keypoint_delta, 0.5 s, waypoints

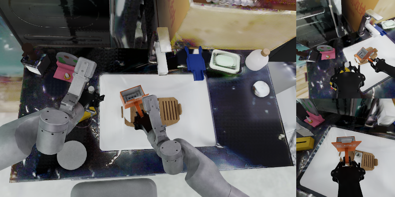R 81 853 255, -30 66 69, 92 0 39, 14. L -88 723 285, 21 71 68, 95 1 -30, 17. Camera 1012, 12 93 35, 99 -13 0

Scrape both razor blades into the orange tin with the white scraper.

R500500500513500505487500494 L477505480482500504513501493
